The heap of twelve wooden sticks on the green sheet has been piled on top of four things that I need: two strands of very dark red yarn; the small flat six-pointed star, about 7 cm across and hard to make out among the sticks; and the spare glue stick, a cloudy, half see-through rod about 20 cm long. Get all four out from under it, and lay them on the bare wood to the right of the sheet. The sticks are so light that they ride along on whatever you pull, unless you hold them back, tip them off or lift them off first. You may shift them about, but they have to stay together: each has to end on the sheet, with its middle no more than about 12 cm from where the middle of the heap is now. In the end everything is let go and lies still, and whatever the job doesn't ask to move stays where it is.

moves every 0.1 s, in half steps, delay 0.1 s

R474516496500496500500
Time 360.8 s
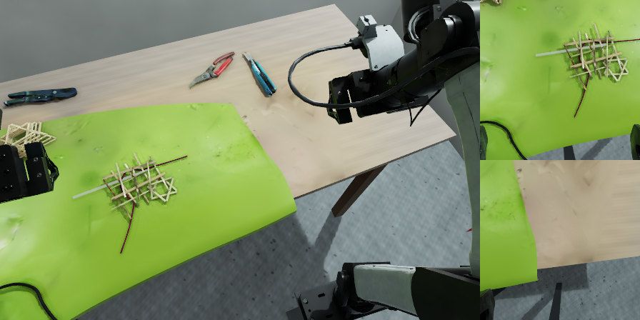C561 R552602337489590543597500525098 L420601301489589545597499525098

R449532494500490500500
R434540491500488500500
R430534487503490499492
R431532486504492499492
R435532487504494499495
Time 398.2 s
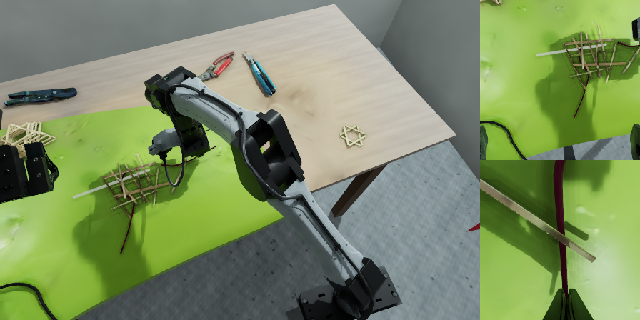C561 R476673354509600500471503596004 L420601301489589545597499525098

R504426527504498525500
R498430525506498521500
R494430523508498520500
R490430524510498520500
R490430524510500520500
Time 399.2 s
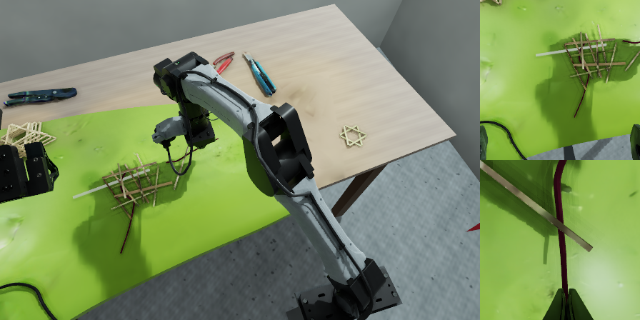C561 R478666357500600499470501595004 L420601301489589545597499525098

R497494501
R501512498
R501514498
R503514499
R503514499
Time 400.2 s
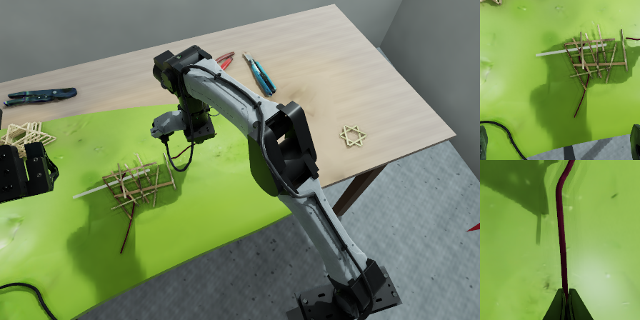C561 R477662357497600501470498595004 L420601301489589545597499525098

R500508500
R530506504500512500500
R561506507501526504500
R572492505501530504500
R576458512507538511500
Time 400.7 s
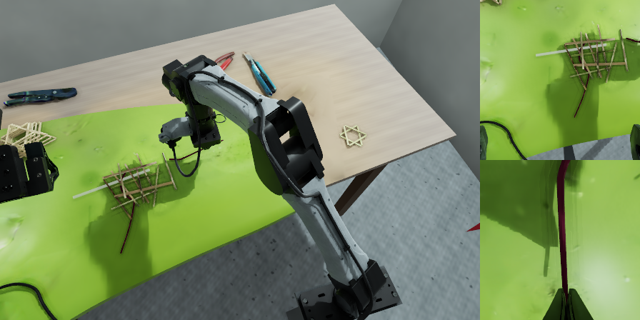C561 R483670357499600498476501597004 L420601301489589545597499525098

R569444514511542516500
R548450507508532513500
R553464505506536513500
R557474506508540513500
R573476503506546513500
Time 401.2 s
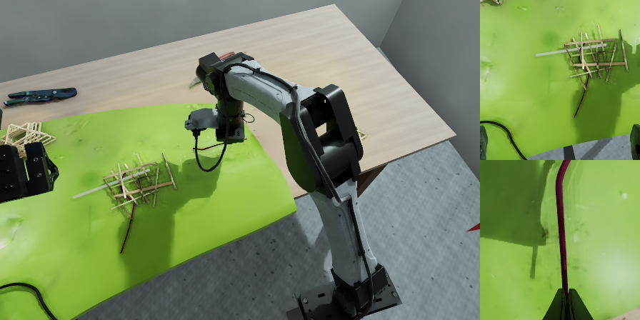C561 R497667359494600503499497600004 L420601301489589545597499525098

R579470509508552513500
R578470511510552516500
R577472509510552516500
R577474509508552515500
R577476509508552515500
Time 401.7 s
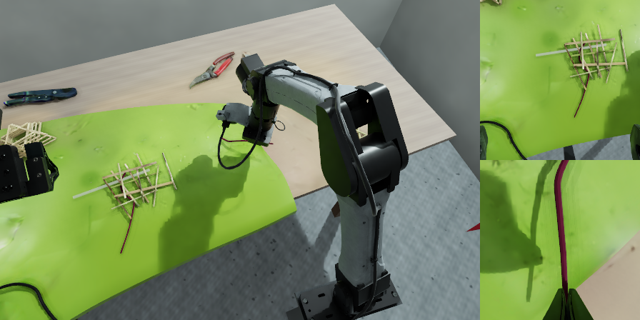C561 R514668361490599510531494595004 L420601301489589545597499525098

R575476510508552515500
R575478508508552515500
R575478510508552515500
R577478509508552515500
R577478511510552514500
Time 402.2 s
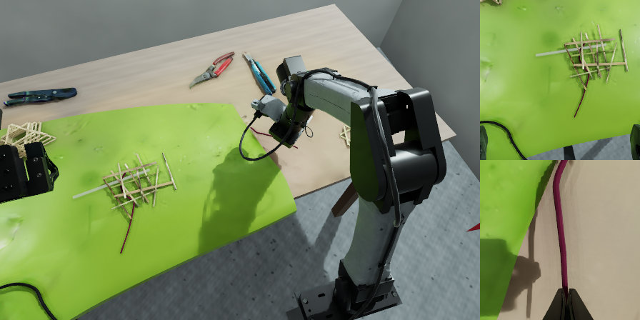C561 R532669363488598516562495578004 L420601301489589545597499525098

R577478511510550514500
R575478510510550514500
R577480511508550513500
R572482511508552513500
R568486512510552514500
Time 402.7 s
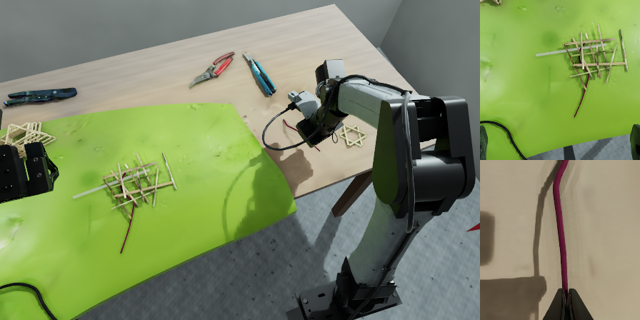C561 R550670365489597523585497553004 L420601301489589545597499525098

R558496511509536511500
R546502507506522508500
R534506507504510506500
R524512504503504503500
R516514501
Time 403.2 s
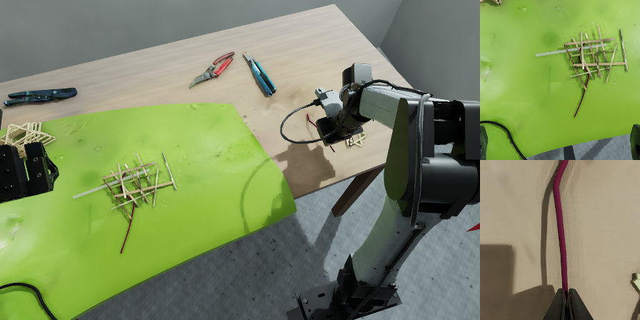C561 R561671367490595530594499534004 L420601301489589545597499525098

R509520497
R505524497
R503526497
R503524497
R503524497
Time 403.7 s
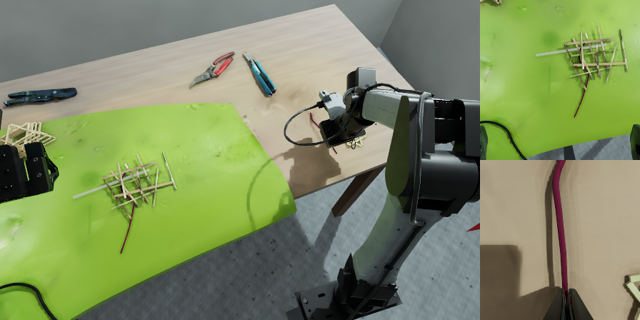C561 R563674367490595530594499534004 L420601301489589545597499525098

R505522497
R503518497
R501512496
R499508497
R498506499
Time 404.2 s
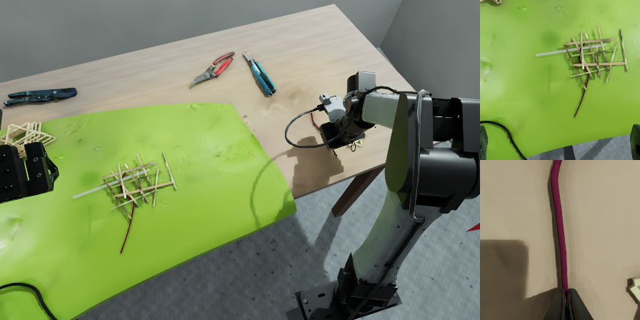C561 R564677367490595530594499534004 L420601301489589545597499525098

R498506499
R498506499
hold
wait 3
R501502498500500500519
R501500498500500500519
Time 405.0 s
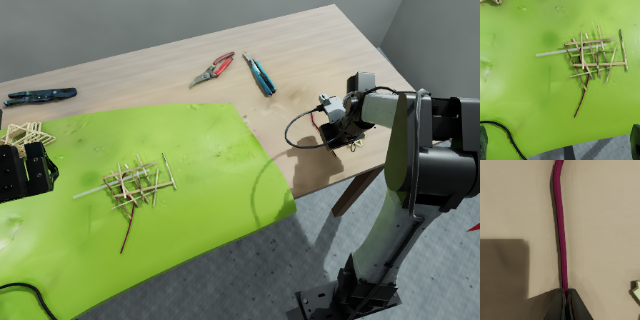C561 R564677367489595530594500534007 L420601301489589545597499525098

R501502498500500500511
hold
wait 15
R503478492 L506530500500506500489
R506454489 L515558501500510500489
R507446492 L518564496498512499494
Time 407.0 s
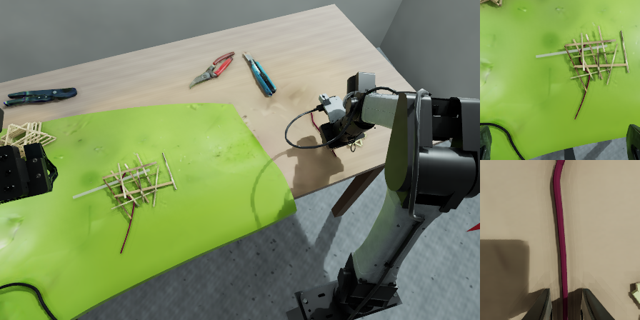C561 R564677366489595529594500535021 L419604302489588545597499525090

R521420501506500500500 L523560495498516499488
R534398511513500498500 L526558498502518501489
R543380523518498497500 L528562499500520500495
R549374531522498497500 L528566497500520500489
R553378526522498499500 L530568499501520498489
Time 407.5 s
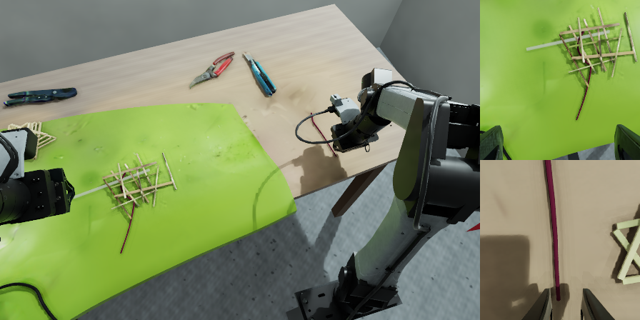C561 R570670360489597521594504533021 L422618301492589544598500519074

R553388520520500498500 L530566499501520498494
R557396519520510498500 L530570499501522498488
R559400518520520496500 L532574500500522500489
R551410517518522496500 L530564497500520500495
R557412513518526496500 L531566496501520498488
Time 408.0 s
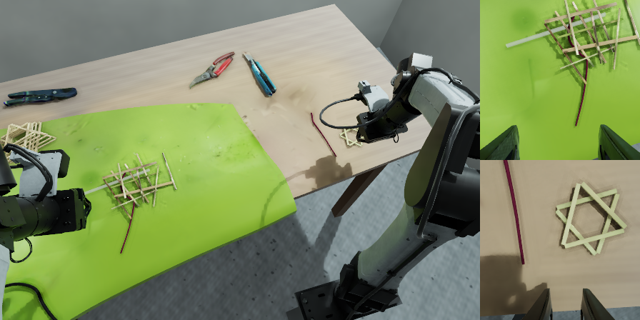C561 R581659359490597524597503526021 L425633301496590544600500509055

R564412511516532495500 L528570499501520498488
R562416510515530494500 L528562497501520498495
R566414511515532492500 L530564497499520497489
R565416509513532492500 L528564499501520498489
R566420505513532492500 L528564497499520497495
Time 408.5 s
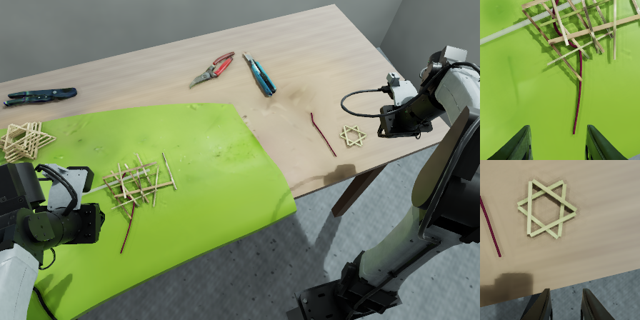C561 R592652357494596526600504508021 L428647302500589545600500500036

R548430507513524492500 L525546496499516497500
R539438509511520491500 L522540497499514497489
R535438508511518491500 L520538498499512497489
R539438509511518491500 L520540498497512497494
R538440506509518490500 L520536496497512497500
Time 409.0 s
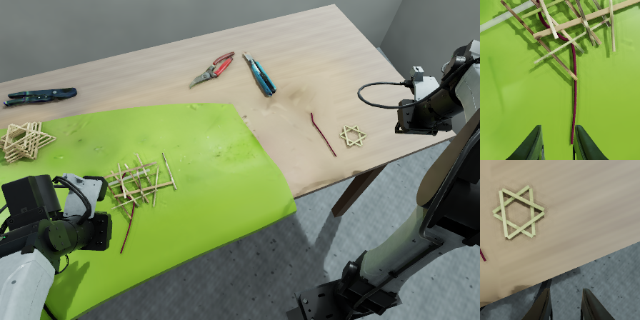C561 R600648356498596528600504495021 L431655301502589545600501493022

R531444508509516490500 L518532497497510497500
R528448509509514492500 L518528497499510497500
R527450507507512492500 L518528497499510497500
R529450508507512492500 L518526496499510497500
R527456509507512492500 L518526496497510497500
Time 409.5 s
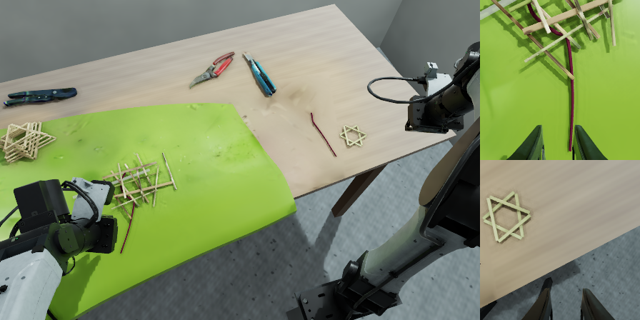C561 R604644355501596529599503488021 L432659301504589545600501490022

R522460509507510492500 L516520497497508497500
R516466509506508494500 L513514498499508497500
R514466509506506494500 L511510497499506496500
R513466511506504494500 L511510497499506496500
R513466511506504494500 L511510497499506497500
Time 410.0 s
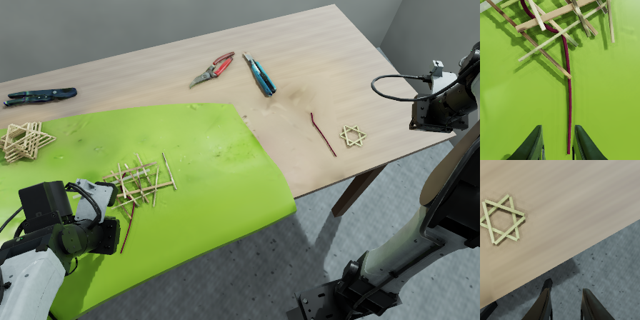C561 R606643355502596529599502485021 L432661301505590544599501488022

R510472508506504494500 L511510497
R505484504 L509508497
R502490501 L507504498
R502490501 L504502499
R499490502
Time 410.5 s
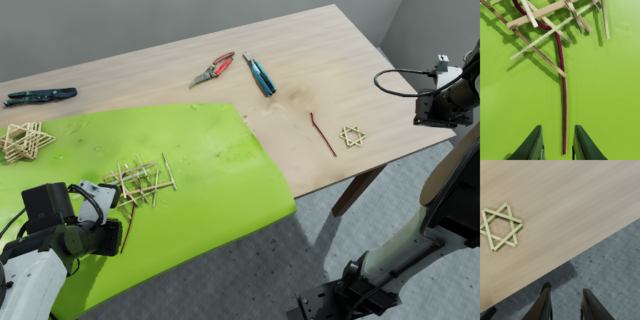C561 R607641356505595531599501483021 L434662301506590544599500486022

R499490502
R499490502
R499492502
R498492499
R498494499
R498496499
hold
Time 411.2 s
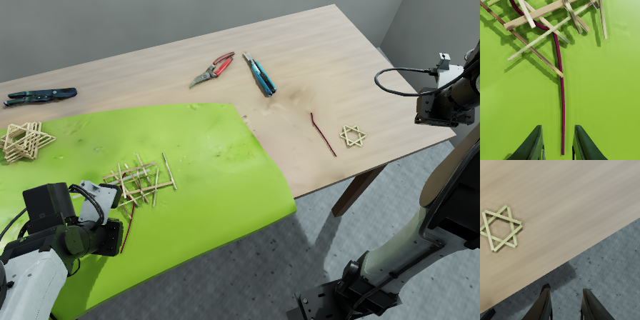C561 R607639357505595532599500483021 L434662301507590544599499486022

hold
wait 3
L502522507500498500500
L504542512
L506548506497496497500
L504546499494494498500
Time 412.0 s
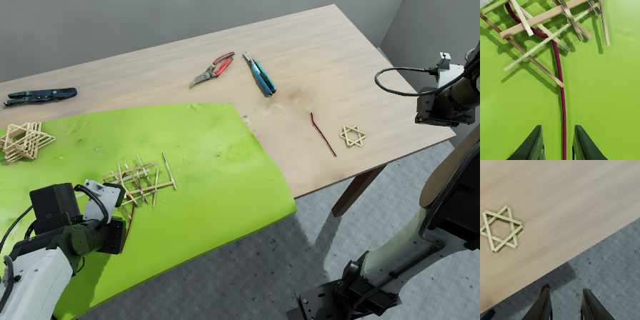C561 R607639357506595532599500483021 L434666303507589545599500484022

L501534503496492499500
L500530500496492499500
L496526499496492501500
L494518498497492501500
L494516498497494501500
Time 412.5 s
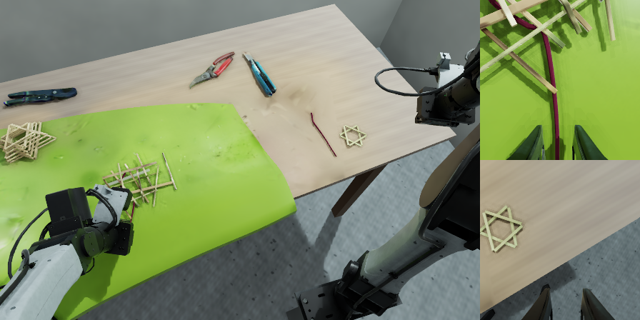C561 R607639357506595532599500483021 L436673304508589545599499485022

L494518498497494501500
L495520496497494501500
L496522494496494501500
L493516496496494501500
L493510496497494501500
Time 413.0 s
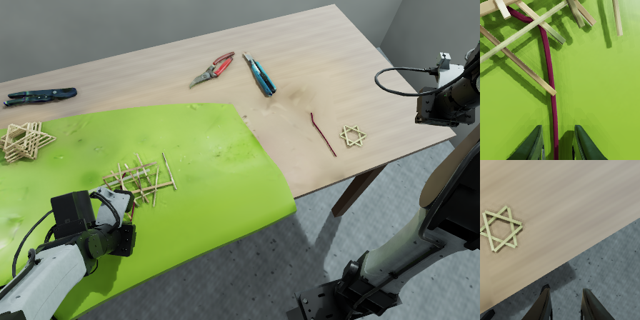C561 R607639357506595532599500483021 L436676304508589545599499485022

L492506497497494501500
L493506496497494501500
L494506494497494501500
L494506494496494501500
L494504494496494501500
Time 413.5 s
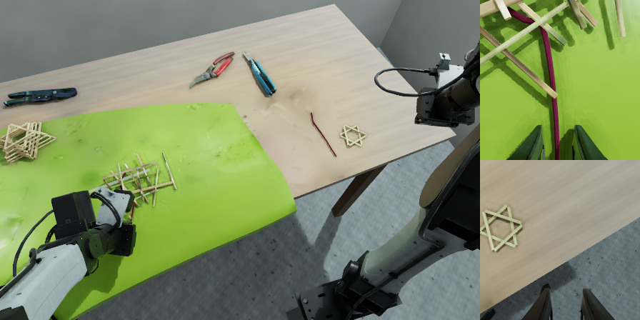C561 R607639356505595532599500483021 L436676304508589545599499486022

L496504494496496501500
L496504494
L496504494
L496504494
L497504497
L497502497
L497502497
L496502499
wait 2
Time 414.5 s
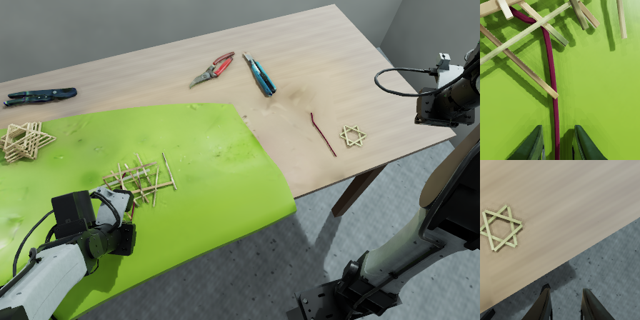C561 R607639356505595532599500483021 L436676305508589545599498487022

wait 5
L499502497499500502495
L498502499499500502495
L501502498499500502493
L503502499500500500493
L503502499500500500494
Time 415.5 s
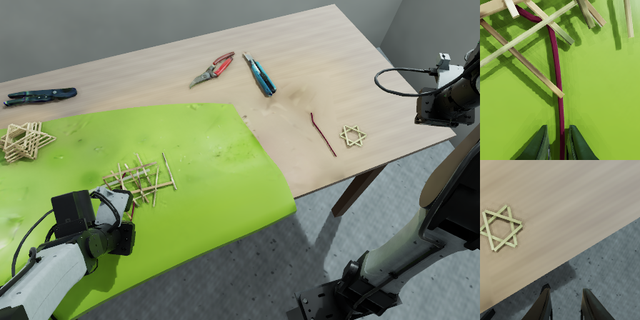C561 R607639356505595532599500483021 L435676304506589545599500488013

L505502497501502498495
L507502498501502496495
L509502499499502496495
L509502497499502496495
L509502497
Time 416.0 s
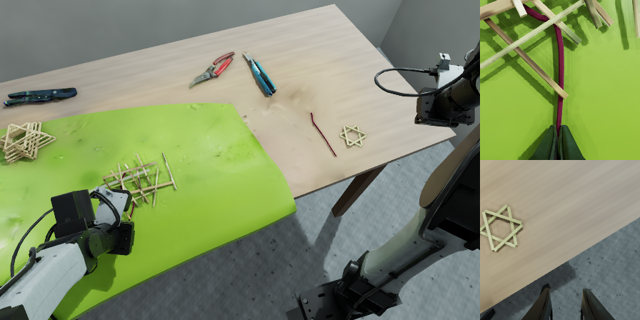C561 R607639356505595532599500483021 L434676305504589545599501489004

L509502499
L509502499501502496506
L511498485497502497500
L514492471491502497500
L516490457490502499500
L517490455491502501500
L515492454495504503500
L513490456496502505500
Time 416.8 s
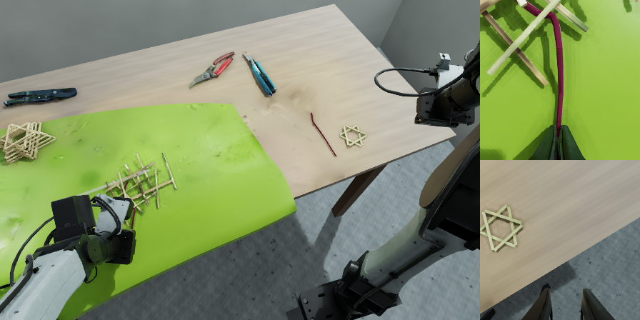C561 R607639356505595532599500483021 L437676297506593537599498489004

L515484454494502504500
L517480455492502506500
L520472460491502508500
L520464466493502508500
L518446478502500507500
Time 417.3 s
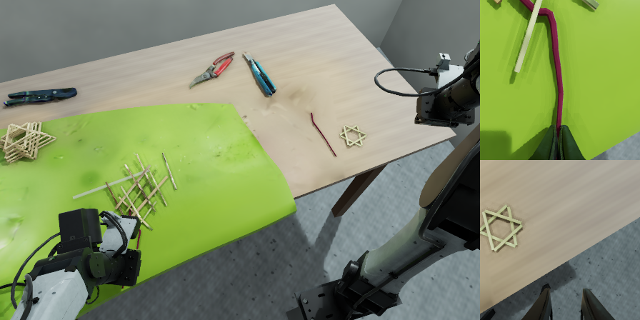C561 R607639356505595532599500483021 L442675283507597524599496487004

L516426495512498508500
L517406512523498508500
L518394523530496506500
L509418530528496505500
L501444534524496504500
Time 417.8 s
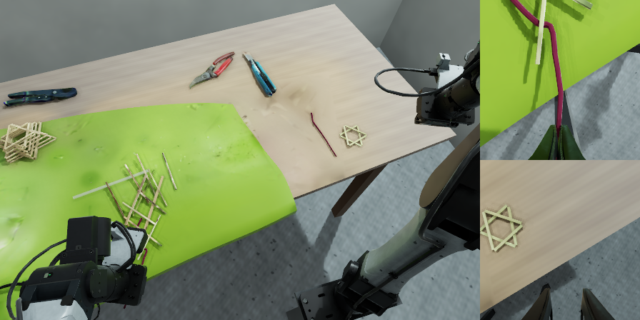C561 R607639356505595532599500483021 L448665275506598519599496486004

L496462532520496502500
L496466530518498502500
L496466530518500504500
L496466530518500504500
L498474525514500503500
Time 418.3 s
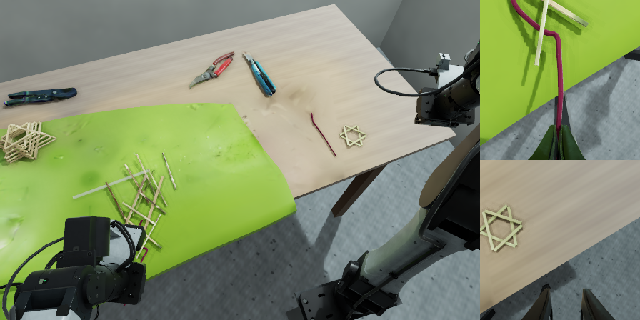C561 R607639356505595532599500483021 L448662276505597523599498488004

L499482516510500501500
L499490510506500500500
L499494508
L500496506
hold
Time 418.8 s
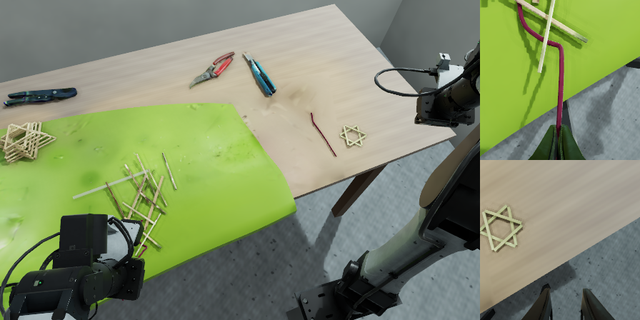C561 R607639356505595532599500483021 L448660278504596527599499488004

hold
hold
hold
L494500517
L489500534
L485500546
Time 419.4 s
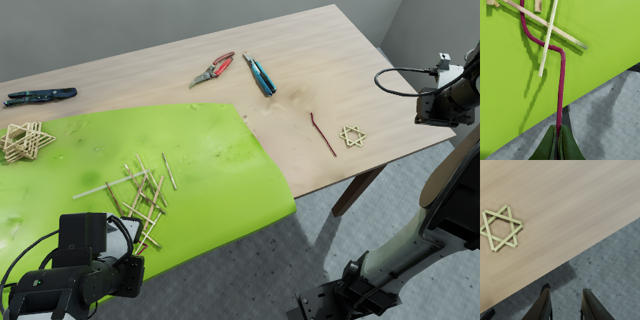C561 R607639356505595532599500483021 L447658281504595530599499488004

L483506545
L483504545
L485504546
L487490538487504500500
L492480531475504500500
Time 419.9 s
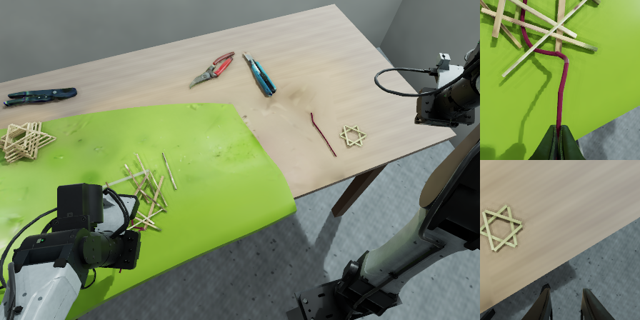C561 R607639356505595532599500483021 L444658291503596528599500489004

L492470523465504503500
L491470520463504505500
L492468518462502506500
L492468518462502506500
L497464509473502506500
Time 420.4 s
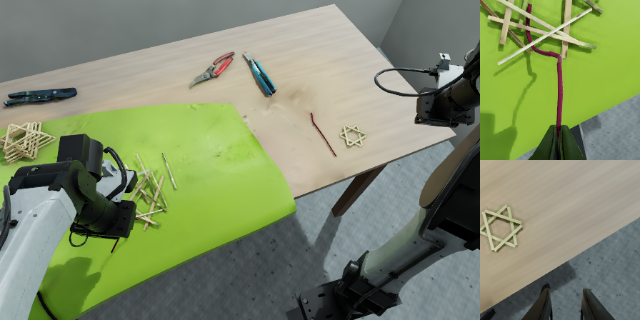C561 R607639356505595532599500483021 L442650298503600505599498488004

L500460500484500505500
L506456489491500503500
L508456488491500501500
L506476487493500502500
L503492492493500502500
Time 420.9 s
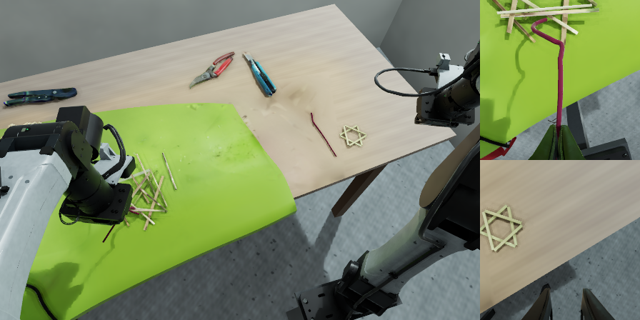C561 R607639356505595532599500483021 L443640299501600497599499488004

L501504490493500502500
L501504490493500502500
L501506490494500500500
L501506490494500500500
L501506490494500500500
